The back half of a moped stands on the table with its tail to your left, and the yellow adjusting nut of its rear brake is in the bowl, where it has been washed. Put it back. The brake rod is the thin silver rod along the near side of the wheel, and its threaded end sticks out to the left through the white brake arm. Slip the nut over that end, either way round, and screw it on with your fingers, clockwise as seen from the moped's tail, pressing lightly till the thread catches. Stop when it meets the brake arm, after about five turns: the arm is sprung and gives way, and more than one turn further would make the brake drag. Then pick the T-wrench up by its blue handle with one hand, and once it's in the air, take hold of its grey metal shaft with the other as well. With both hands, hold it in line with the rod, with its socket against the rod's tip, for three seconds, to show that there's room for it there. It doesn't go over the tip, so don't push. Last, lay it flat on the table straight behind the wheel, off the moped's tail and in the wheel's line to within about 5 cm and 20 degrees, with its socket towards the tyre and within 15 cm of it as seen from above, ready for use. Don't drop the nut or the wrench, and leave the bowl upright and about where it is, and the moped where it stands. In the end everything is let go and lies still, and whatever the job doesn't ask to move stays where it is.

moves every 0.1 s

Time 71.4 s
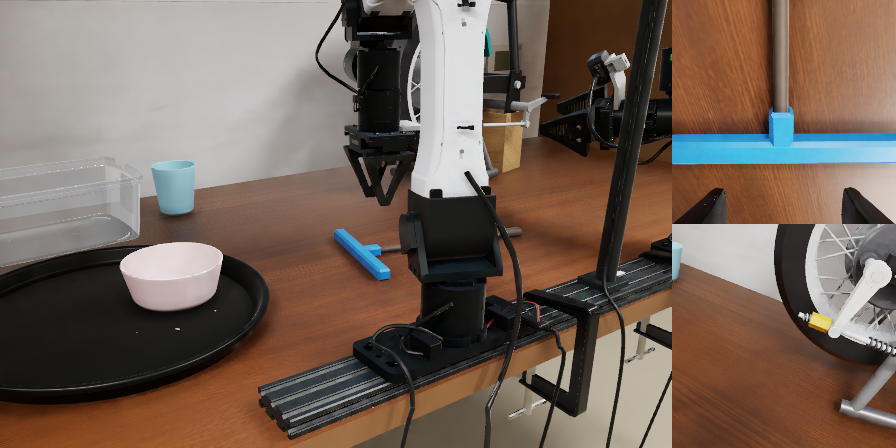C518 R585538498416508554551479583095 L515561460500600499534499406047

hold
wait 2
L501512499
L503525498
L505536494
L506540488496501499500
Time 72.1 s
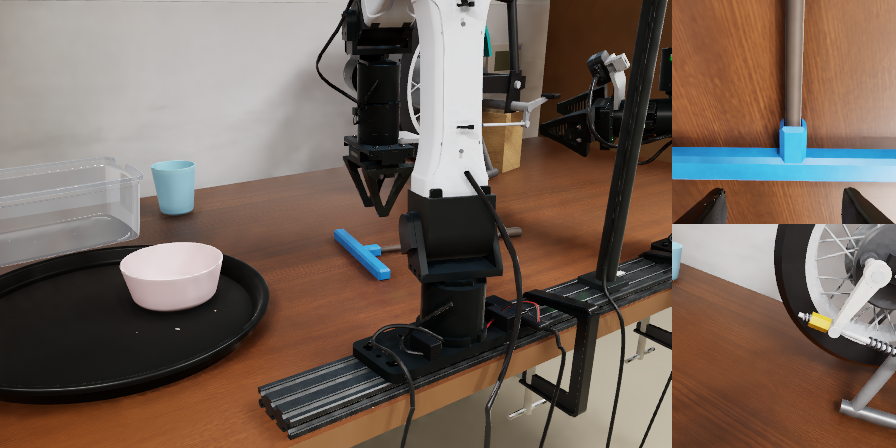C518 R585538498416508554551479583095 L515566461499600501534502406047

L506533489496501499500
L506527490497501499500
L505523492
L505518492
L505518492497501499500
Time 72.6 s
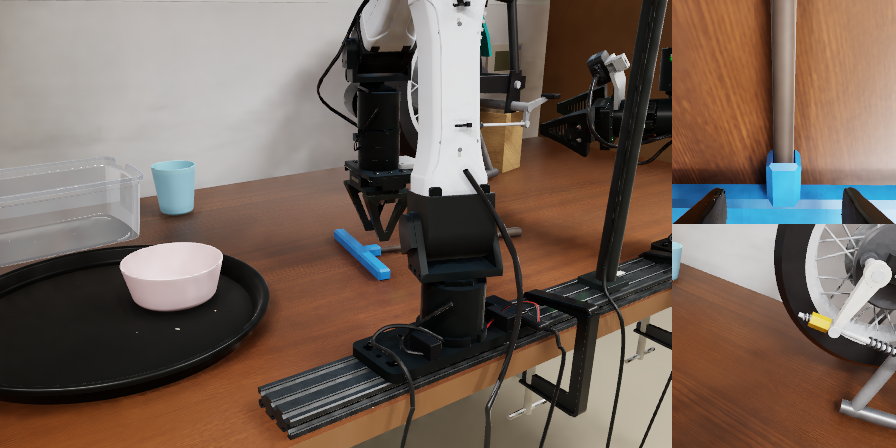C518 R585538498416508554551479583095 L515574460499600501535501406047

L505517493
L505516492
L504515492497501499500
L503515494
L503514493
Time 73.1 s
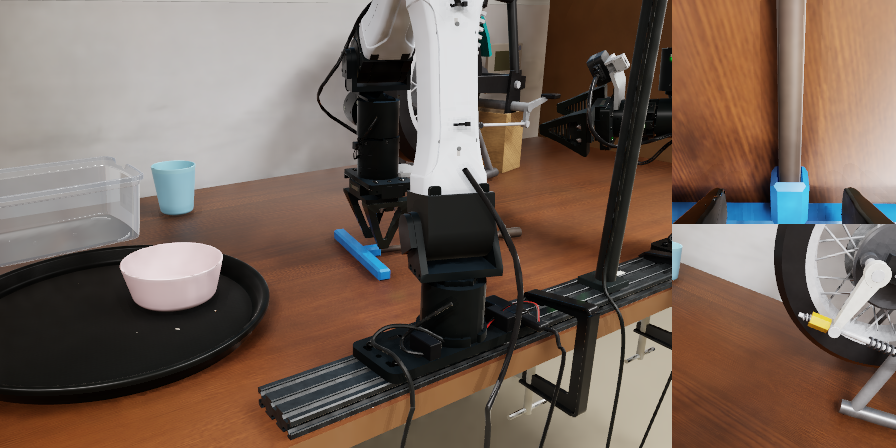C518 R585538498416508554551479583095 L515577461500600500534501406047

L502513494
L500512495
L500511495
L500508495
L501506496
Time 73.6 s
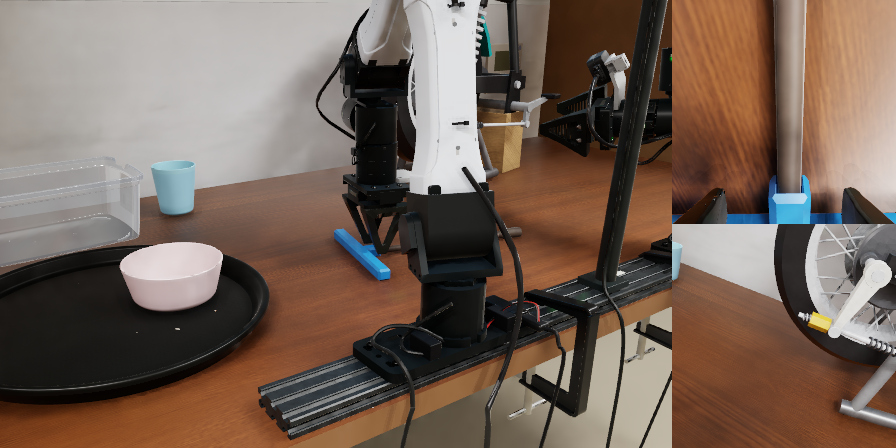C518 R585538498416508554551479583095 L515579460500600499534499406047

L502506496
L502506496
L502506496
L502506495
L502505495
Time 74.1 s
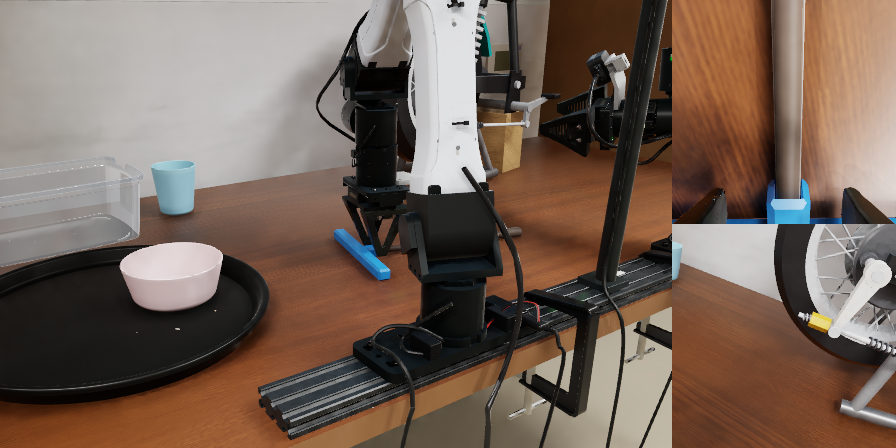C518 R585538498416508554551479583095 L515580460500600499534499406047

L502503496
L501501498
hold
hold
hold
L501500500500500500460
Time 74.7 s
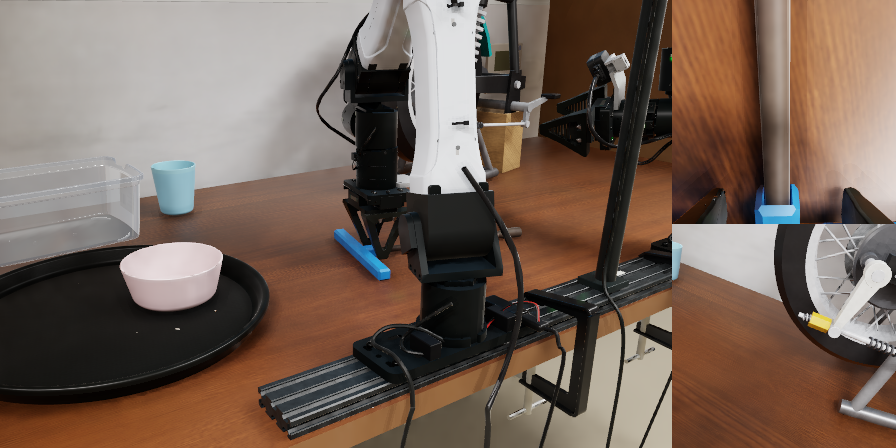C518 R585538498416508554551479583095 L515580459500600498534498406035

L501500500500500500460
L501500500500500500475
L501500500500500500485
L501500500500500500485
L501500500500500500485
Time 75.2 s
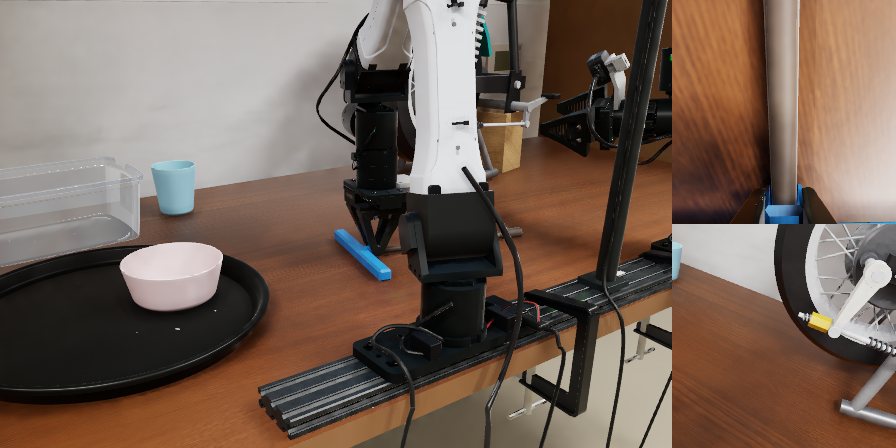C518 R585538498416508554551479583095 L515580459500600498534498406015

R498497504493503504460 L501492500
R497493507486505507460 L500484500
R496491511480508510479 L500475502
R496485514479511513500 L500466504
R496481515479512515500 L495458516506495502490
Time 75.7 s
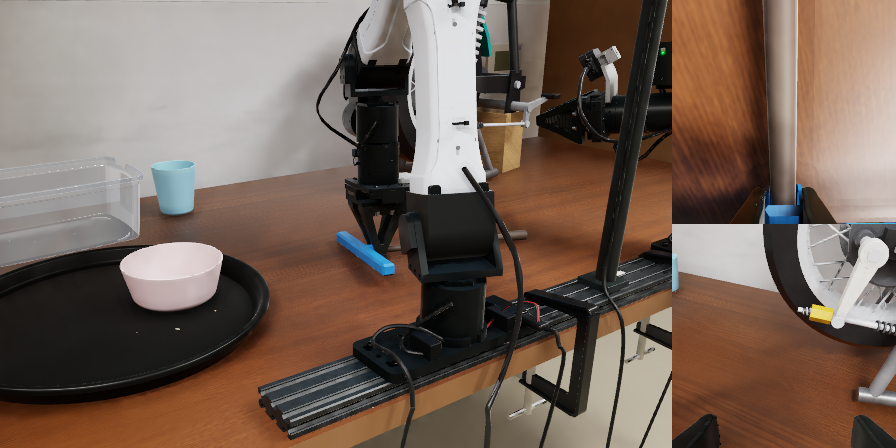C518 R583538500418513556556499583054 L516577455501600491534491406015

R496483517478513515500 L490451527510491503490
R496484517479514515500 L488449532512487504490
R494484517479514516500 L487449530512485504490
R493484518480514517500 L486450527511484504490
R492484518479515517500 L485451527510484504490
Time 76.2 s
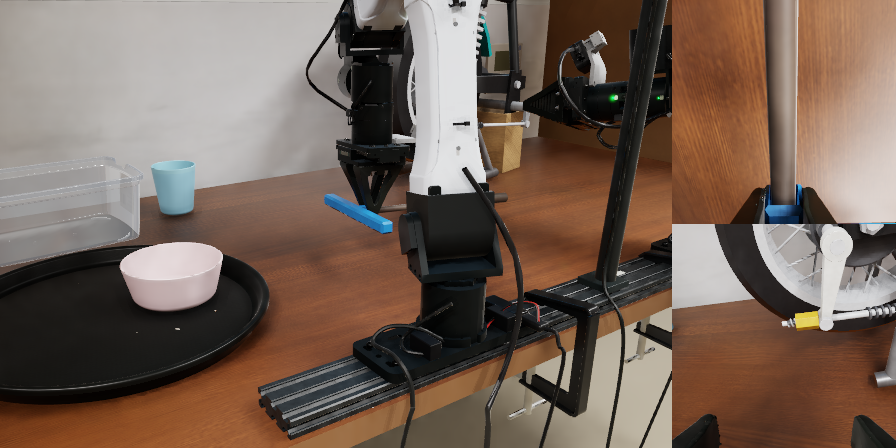C518 R579535505424517563565529570054 L513564462499600495546496411015

R490486517479515518500 L485452526510484505490
R489485517480516519500 L485455526509484504490
R488486518481516519500 L486460523508485504490
R488487517481516519500 L486464523507485504490
R486489516482517520500 L487468521505486503490
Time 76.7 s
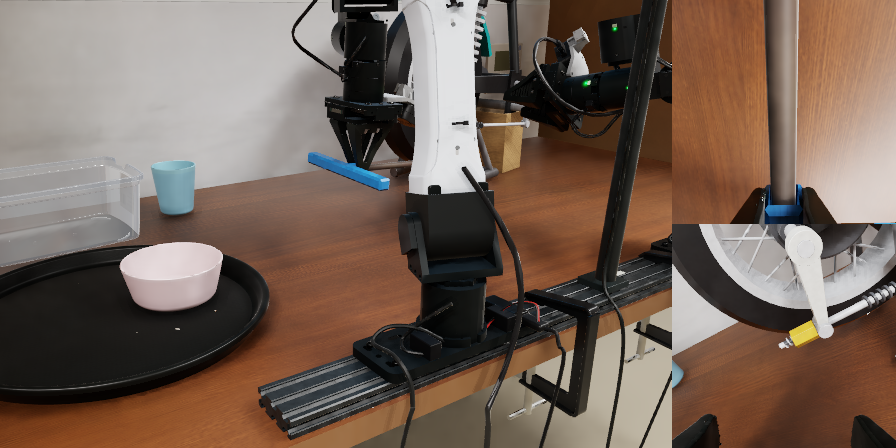C518 R573534510431522569566557548054 L509551469495600499559502419015

R484490515483517521500 L487469521505487503490
R484492514483517521500 L489471520506488503490
R484493513484517521500 L491473519506488503490
R482494511485518522500 L494476517506489503490
R481495509485518522500 L495478516506490503490
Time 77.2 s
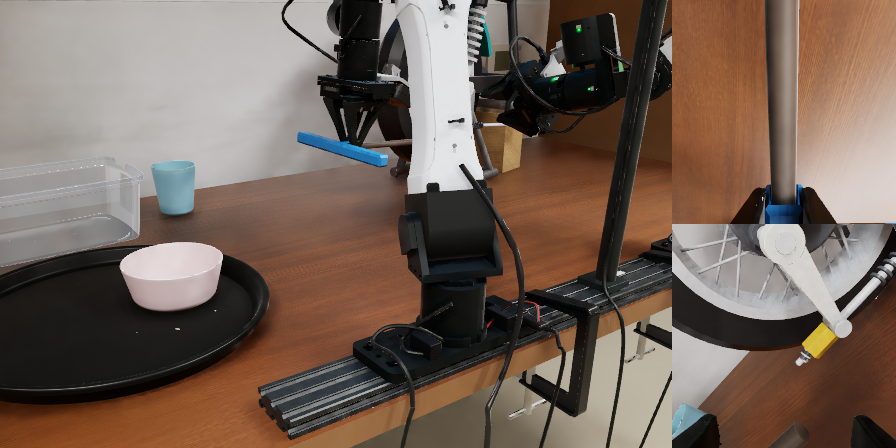C518 R564535514439524575558579522054 L506545474492600499568505427015

R481498508486518523500 L497480514505492503490
R481499507487518524500 L498481513505493503490
R481503504487518523500 L498483511505495502490
R481505502488518523500 L499484510505496502490
R482505500489518524500 L500485509504497502490
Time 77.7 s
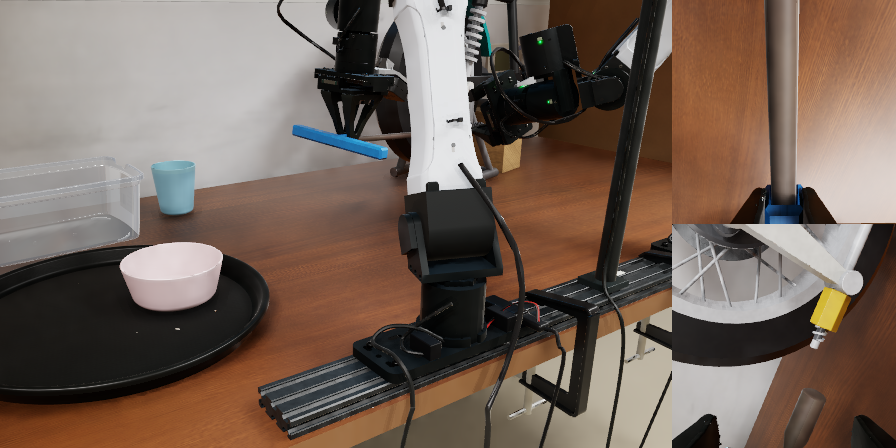C518 R554539514447523582538592498054 L505543476491600499573506432015

R485505500491516522500 L500486508504498502490
R488503500492514519500 L500487508505499502490
R491502500494512516500 L501487508505499501490
R492500499496510514500 L501487507504499501490
R493501498497509511500 L501488506504499501490
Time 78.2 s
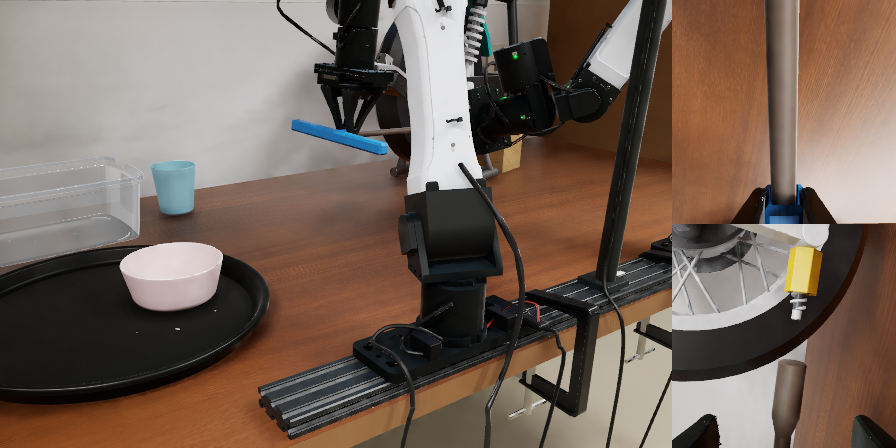C518 R549543513454522586519597486054 L505541477490600501574508433015

R494501498498508510500 L501493504503500501490
R493500498498507509500 L500497501
R493500498498507508500 L500497500
R494500498499506508500 L500497499
R496499499499504505500 L499497500
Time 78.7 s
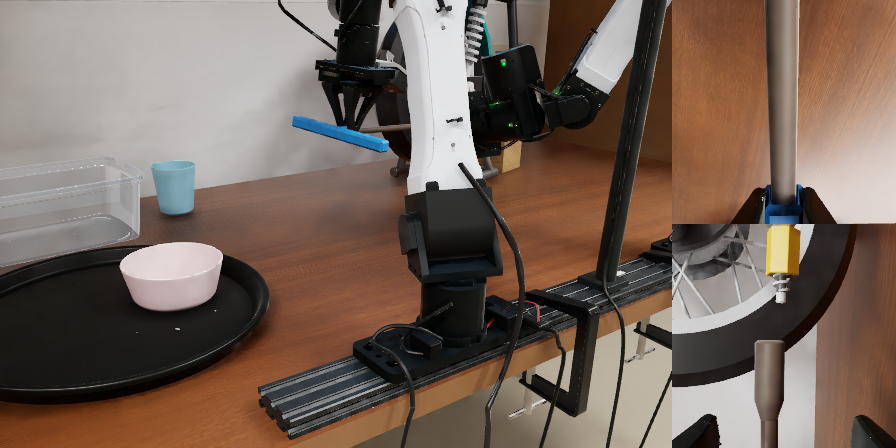C518 R547544512457520588509598482054 L505540478490599502574509433015

R498499500500503503500 L500498500
R498497500500502502500 L500498500
R498498500 L500498500
R498498500 L500498499
R498498499 L500498500
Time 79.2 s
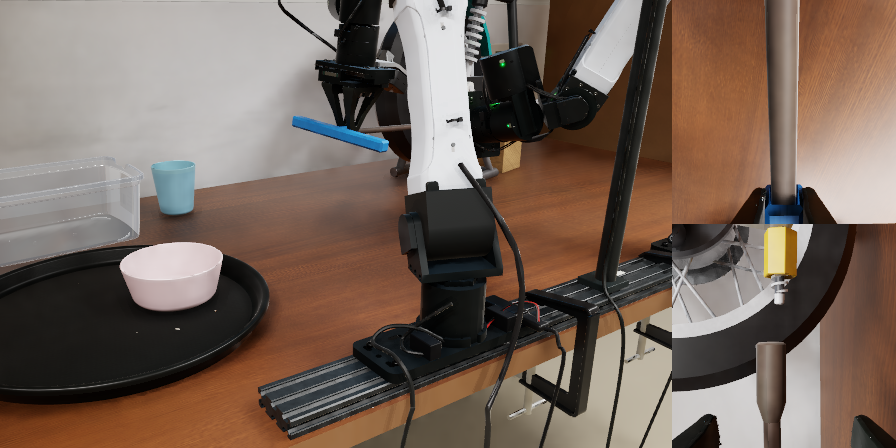C518 R547544512458520589506598481054 L505540478490599502574509433015

R499499499 L500498500
L500498500
L500498500
L500498500
L500498500
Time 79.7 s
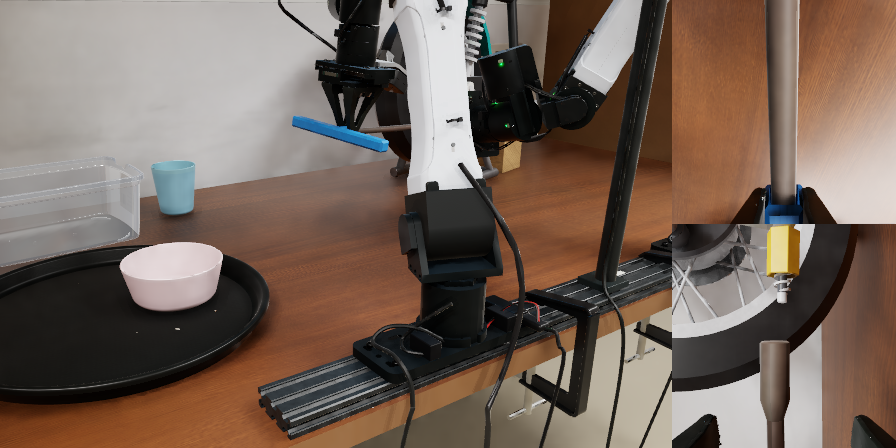C518 R547544512459519589506598481054 L505540478490599502574509433015

L500498500
hold
R488499501
R479498501
R476498501
R480498501
R489499501
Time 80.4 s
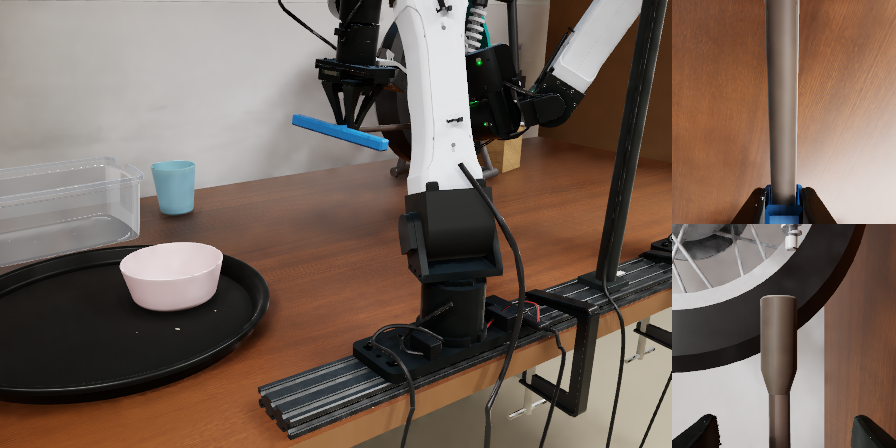C518 R539543512459520589506598481054 L505540478490599502574509433015

R493500503500501500495
R494502505500501500495
R493502507
R494502508
R496501507
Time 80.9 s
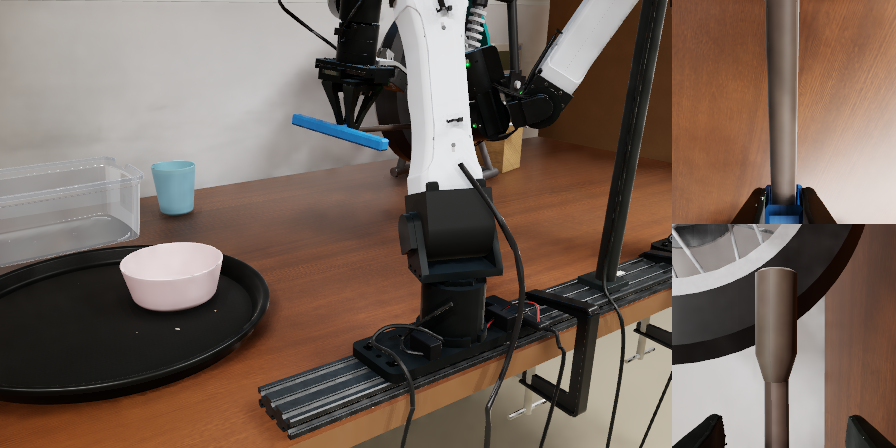C518 R535544513459520589507598481049 L505540478490599502574509433015

R497500507501500500495
R497501508500500500495
R499500507500500500482
R501498506500500500484
R502499505500500500464
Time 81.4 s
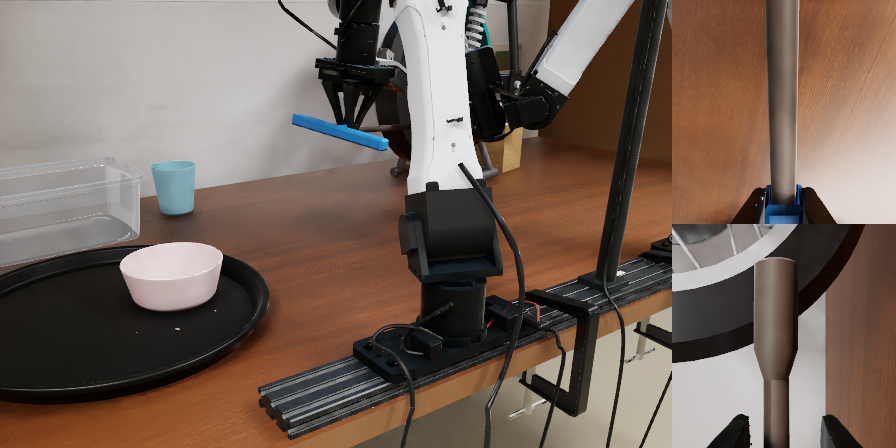C518 R534544513459520589506598481019 L505540478490599502574509433015

R502499505500500500471
R502499505500500500492
R502499505500500500492
R502499505500500500492
R502499505
R502499504
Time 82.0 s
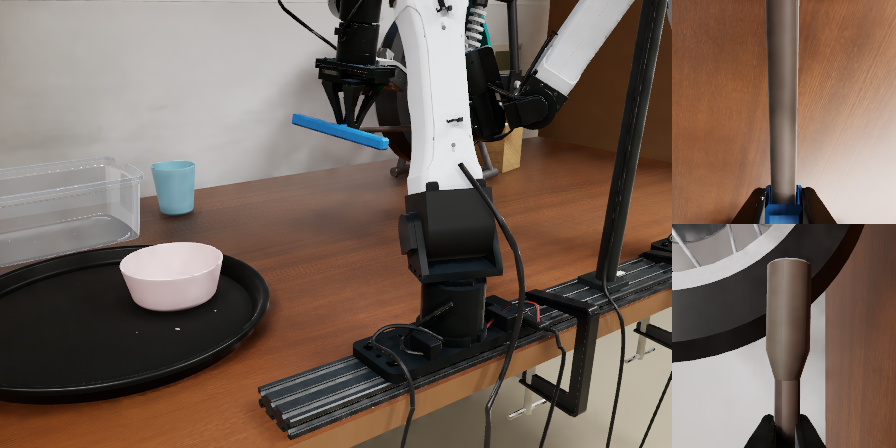C518 R534544513458520589506598481009 L505540478490599502574509433015

R503499504
R503499503
R503499503
R503499502
R503499502
R503499502
R503499502
R503499502
R503499502
R503500501
R503500501
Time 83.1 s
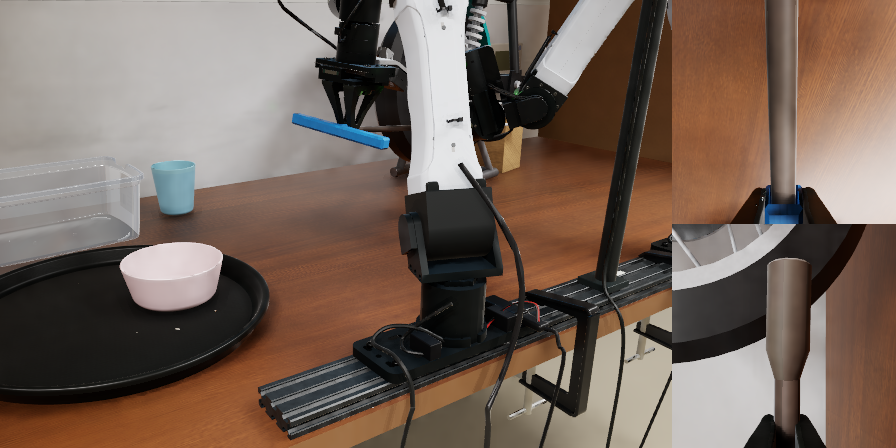C518 R534544514458520588506598481009 L505539478490599503574510434015

R503500501
R503500501
R503500501
R502500500
R502500500
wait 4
R504501502 L502501501
R506502504 L504501503
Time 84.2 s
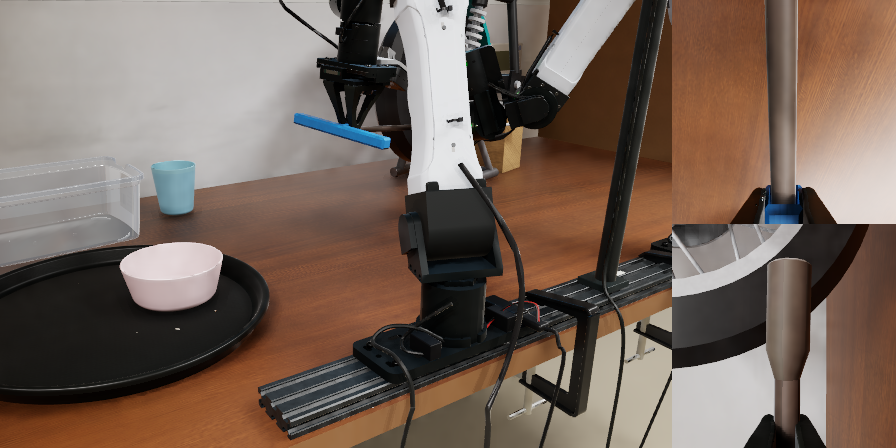C518 R535544514459520589506598481009 L506539479490599504573510433015

R507502504500501500492 L504501504499501500490
R505503505 L503502505
R505504505499501500492 L502503505
R505505505 L503504505
R505507506 L503506506
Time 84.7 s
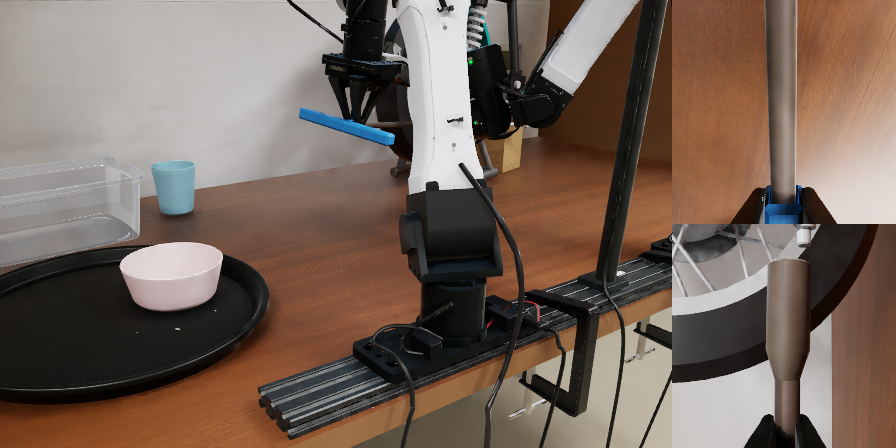C518 R537543516460518590504598482009 L508538480490599506572511432015

R505508506 L503507505497500500490
R503508505 L502508504497499500490
R502507503 L500507502497499500490
R501507503 L500507501496499500490
R501507502 L499507501496499500490
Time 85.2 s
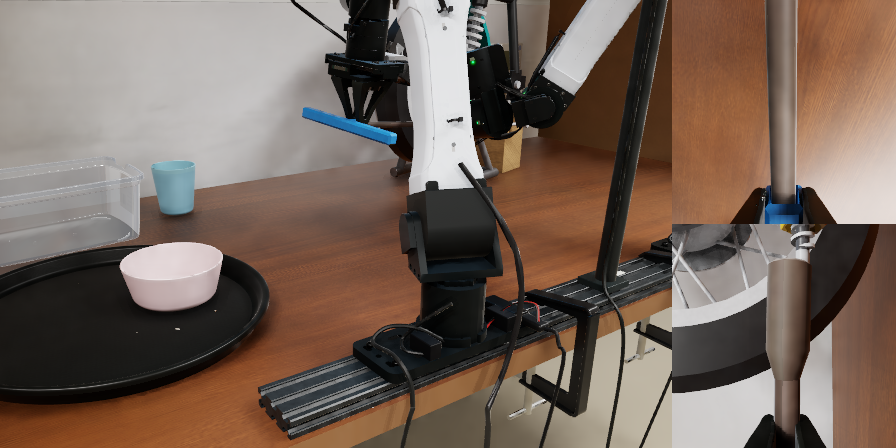C518 R538543517460518590504598482009 L509538481490599506572511431015

R500507502 L499507501497499500490
R500507501 L499507500497499500490
R501507501 L499507500497499500490
R501506501 L499507500
R501505501 L499505500
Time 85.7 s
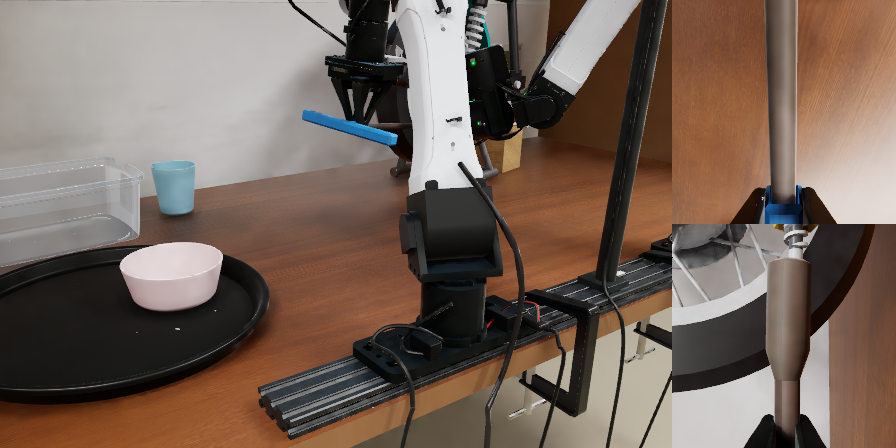C518 R538544517459519589505598481009 L509539481490599504572510432015

R501504501 L499504500
R501504501 L499503501
R501503501 L500503501
R501503501 L500502501
R501501501 L500501500
R501501501
R501501501
R501501501
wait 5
R501501502
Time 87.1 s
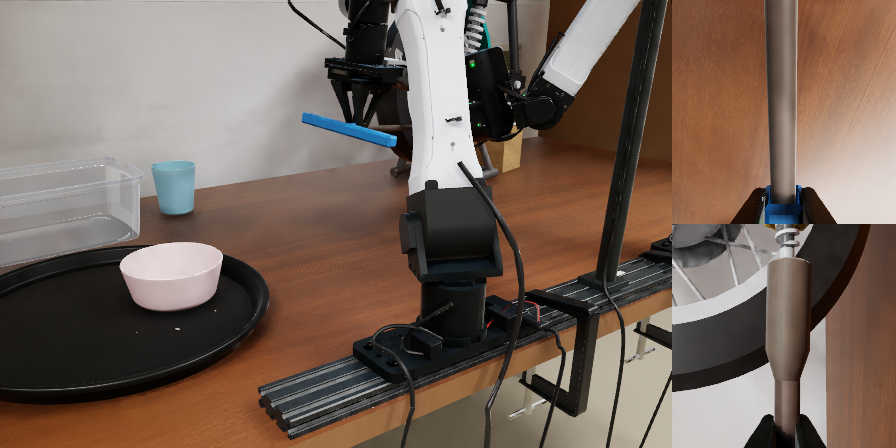C518 R538544517459520589505598481009 L509540481490599503572509432015

R501501501
hold
hold
hold
hold
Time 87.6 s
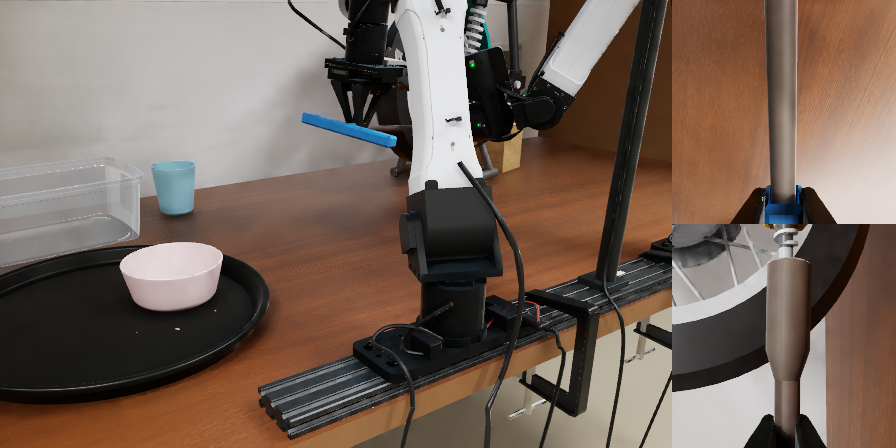C518 R538544517459520589505598481009 L509540481490599503572509432015

hold
hold
hold
hold
R501499501
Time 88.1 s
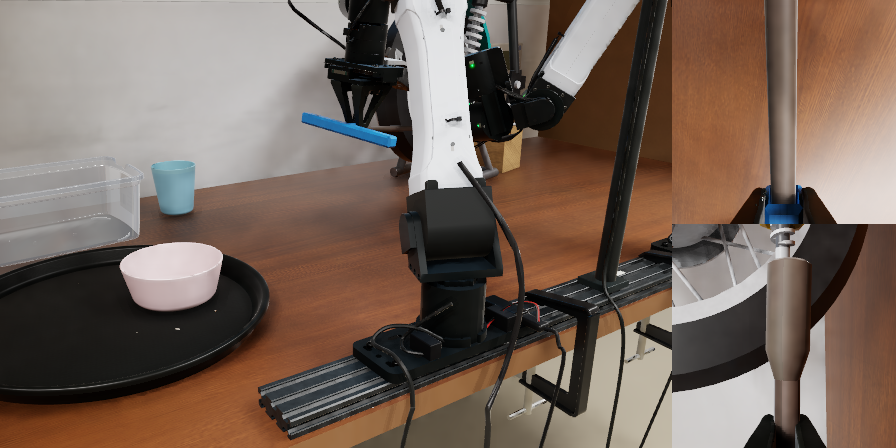C518 R538545517459520589505598480009 L509540481490599503572509432015

R501499501
R501499501
R501499501
R501499501
R501499501
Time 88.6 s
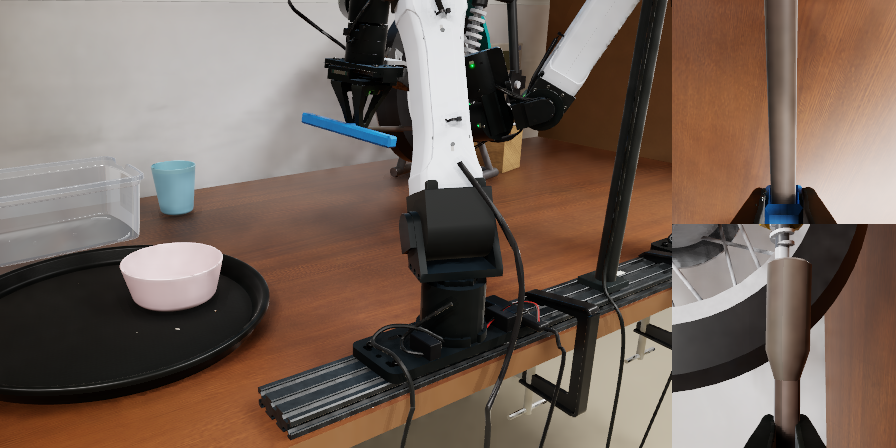C518 R538545517459520589505598480009 L509540481490599502572509432015

R501499501
R501499501
R501499501
R501499501
R501499501
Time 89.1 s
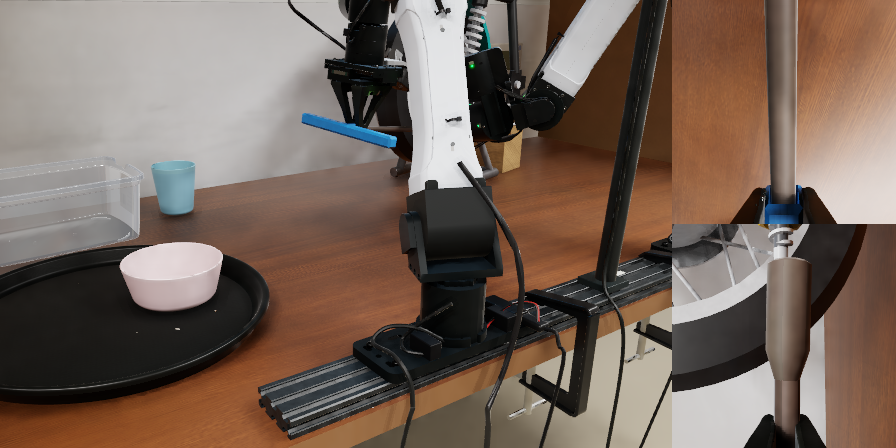C518 R538545517459520589505598480009 L508540481490599502572509432015

R501498501
R501499501
R501499501
R501499501
R501499501
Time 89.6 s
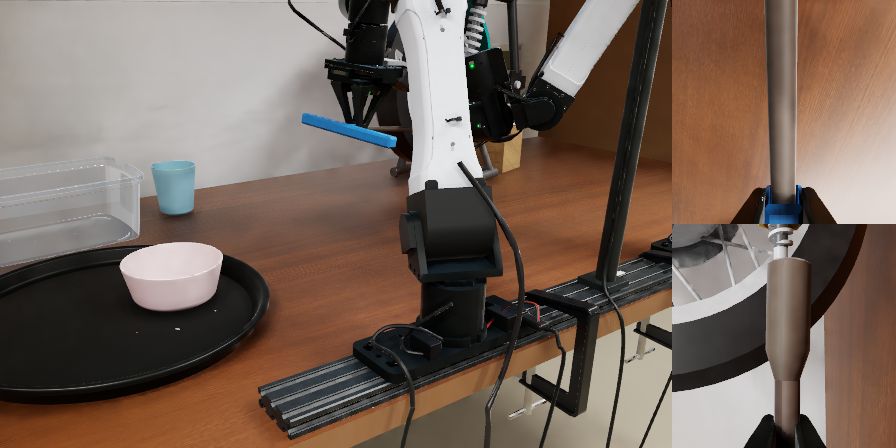C518 R538545517459520589505598480009 L508540481490599502572509432015

R501499501
R501499501
R501499501
R501499501
R501499501
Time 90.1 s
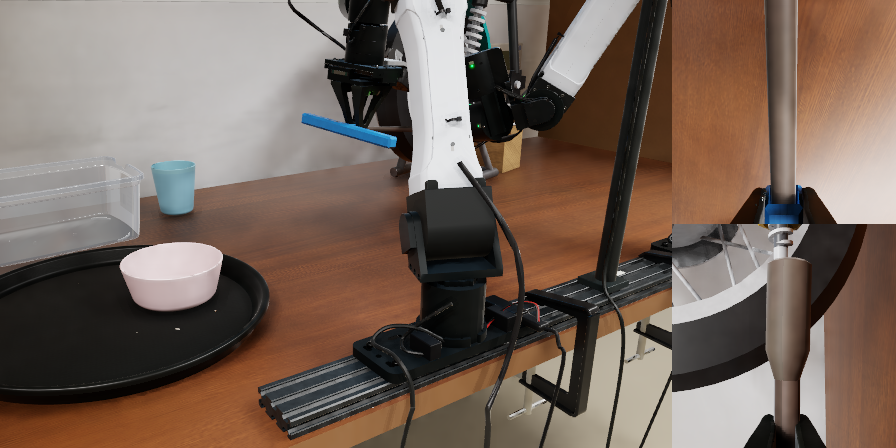C518 R538545517459520589505598480009 L508540481490599502572509432015

R501499501
R500498500501501499532 L498500499
R499498498501501499532 L497499497
R500496491500499500521 L496499496
R493493477500493502500 L496496498
R501490469499491503500 L488495490503499499490
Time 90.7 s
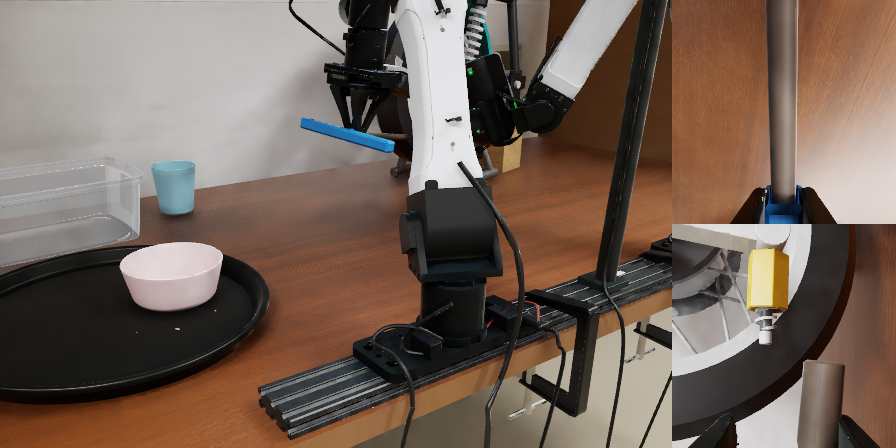C518 R545548520470521593509598481040 L508542479489599499571507430015

R508484464499490505500 L480493483503499498490
R511477460499489508500 L471497483504498498490
R513474462500490509500 L467501490506498498490
R502482468499490508500 L469508498506499497490
R490487475498490507500 L472512501505500496490
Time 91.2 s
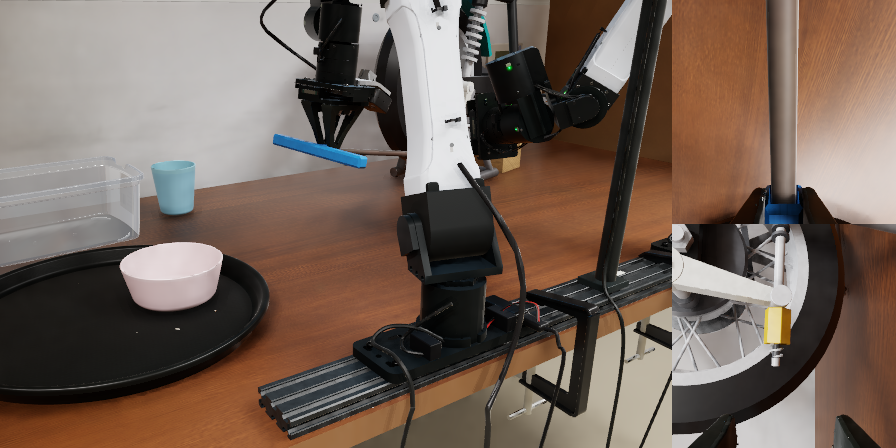C518 R556544513471520594509598482040 L497547473489599497573506431015

R483491480498489506500 L472516505505500495490
R481490480498488506500 L473523507504500494490
R480490480498488506500 L474531508503500492490
R480490480498488506500 L475535508502500491490
R482492484498489505500 L475535509502500491490
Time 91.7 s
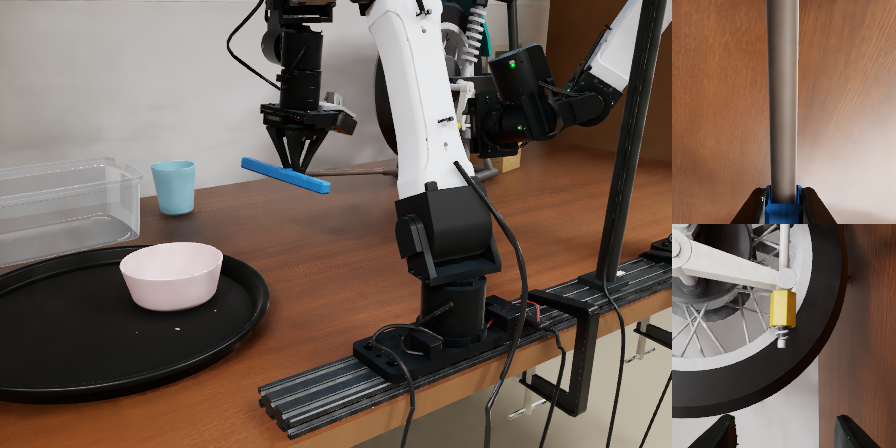C518 R555543510467519593507598482040 L484557474492600498573505432015

R486496490498492504500 L475533510503499492490
R490498493498494502500 L474532511503499492490
R493499496499496502500 L473530512504499492490
R496498498 L480517513505499494490
R498499499 L480512516507499495490
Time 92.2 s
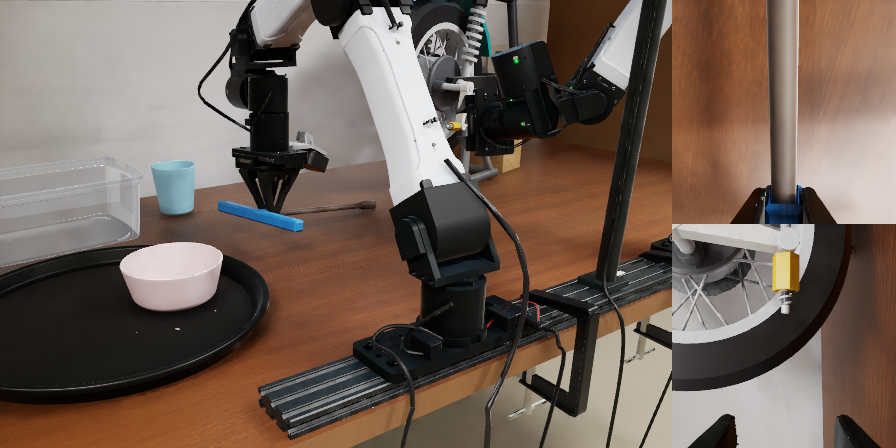C518 R552542508461520590505598481040 L475571473498600493574496432015

L481508518508499495490
L480511518508499495490
L484509515507499496490
L488510512506499497490
L491509511506498498490
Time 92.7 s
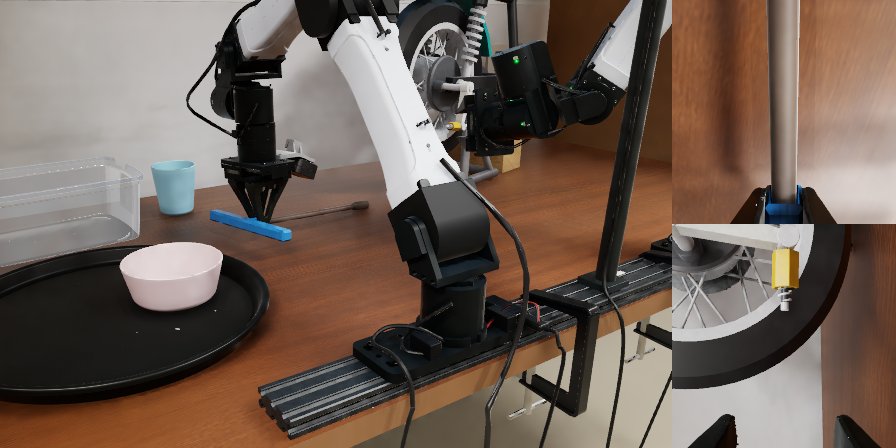C518 R552542508461520590505598481040 L472575475501600496573497431015

L492511510505498498490
L494511506504497498490
L495513504503497497490
L496515501502497497490
L496515500501497497490
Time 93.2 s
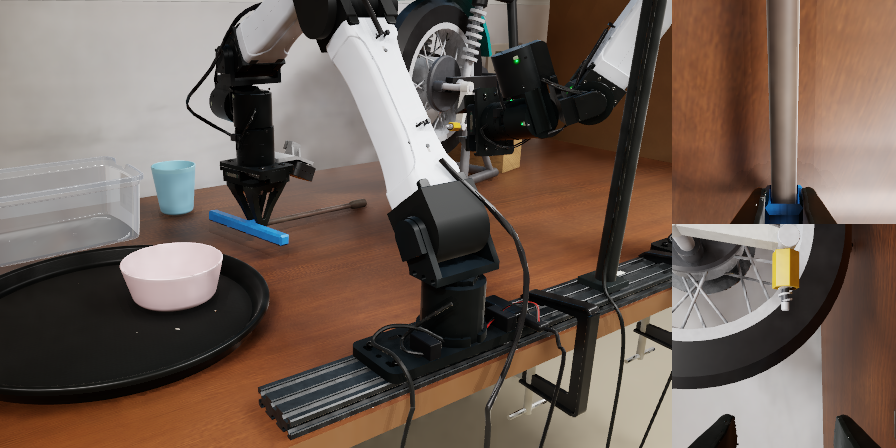C518 R552542508461520590505598481040 L471576478500600500572500431015

L497515499501497497490
L496515499500497497490
L496513498500497497490
L496512498500497497490
L496511498500497498490
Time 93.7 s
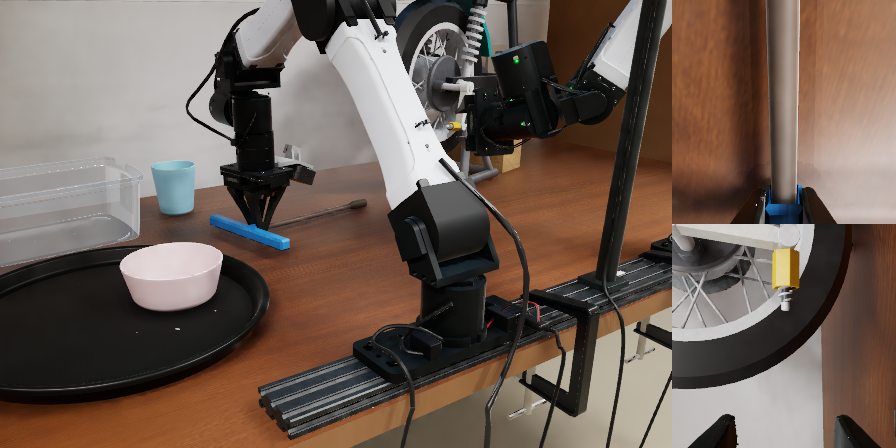C518 R552542508461519590505598481040 L471578478501600500572499431015

L496510498500497498490
L496510498500497498490
L496510499500497498490
L496509498500498498490
L497505499
L497502499
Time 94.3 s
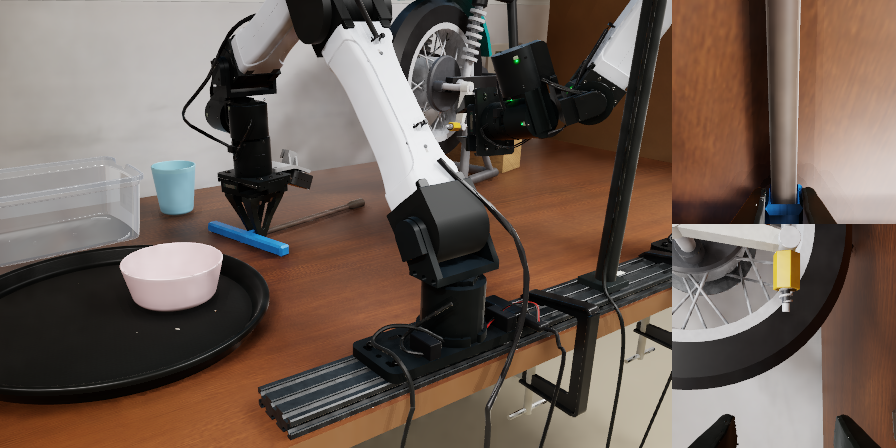C518 R552542508461519590505598481040 L470580477503600500573498432015

L498501499
L499501499
L499501500
hold
L500501501500499500540
L501501502500500500540
L501498504500500500528
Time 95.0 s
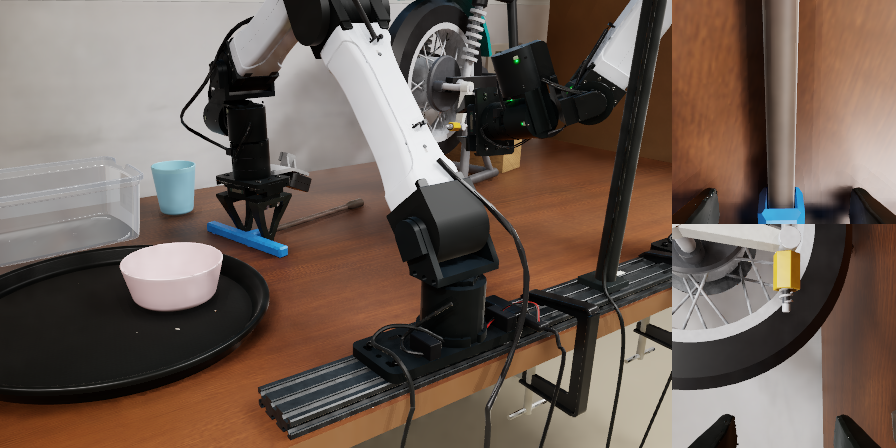C518 R552542508461519590505598481040 L470581477503600499574497433053

L500494506
L498481509
L496469513
L496458513503500502500
L496454512504500502500
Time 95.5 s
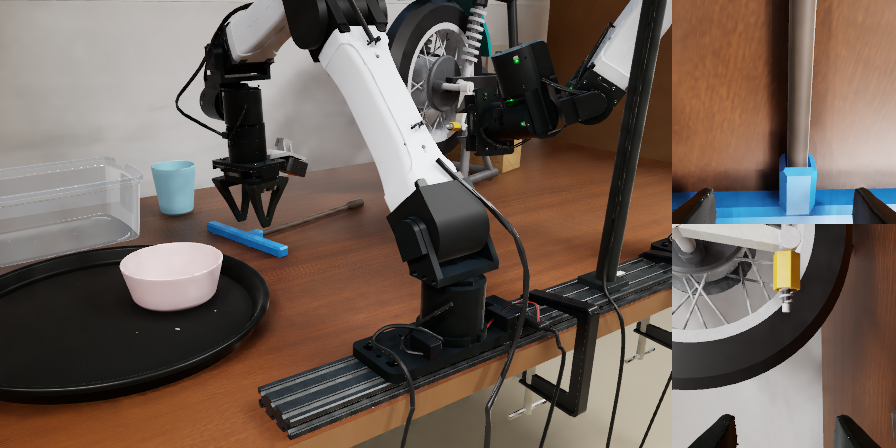C518 R552542508461519590505598481040 L469574478504600498574496433055

L500453508503500502500
L500450507504501502500
L501462507505501502500
L501473508505501503500
L502480506504501502500
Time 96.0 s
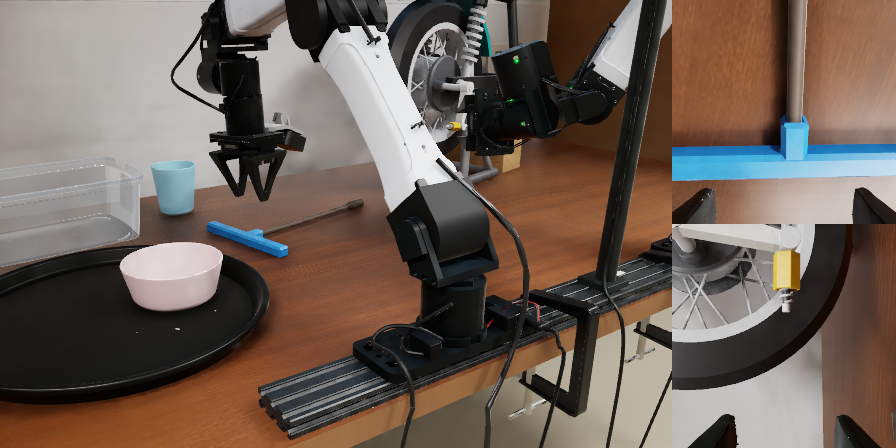C518 R552542508461519590505598481040 L468565479504600497574495433055

L502481506504501502500
L502481506505501502500
L502482506504501502500
L502483506504501502500
L502484505504501502500
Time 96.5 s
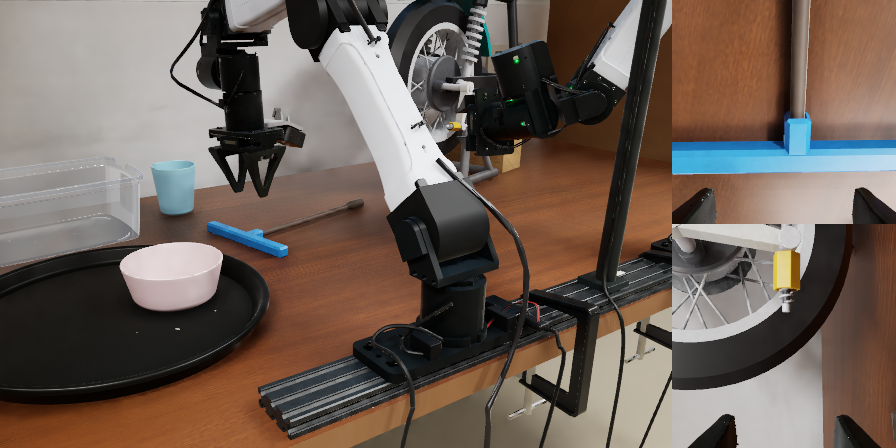C518 R552542508461519590505598481040 L468563479503600498574496433055

L502487504503500501500
L501492502
L502497502
L502501501
L502501501
L502501500
L502501501
L502501501
